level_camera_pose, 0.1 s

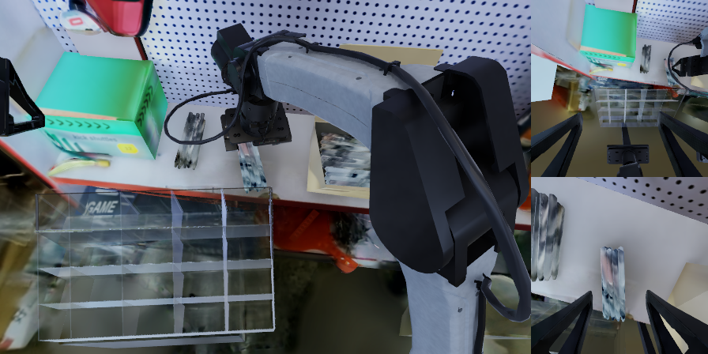R -14 477 368, -6 97 25, 98 1 21, 72. L -287 239 210, -2 89 45, 100 -1 6, 98. Camera 550, 1 86 52, 100 -2 0
R497619342494597525598501521072 L428560303498589545600499506098

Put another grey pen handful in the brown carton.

R497620342494597525598501521072
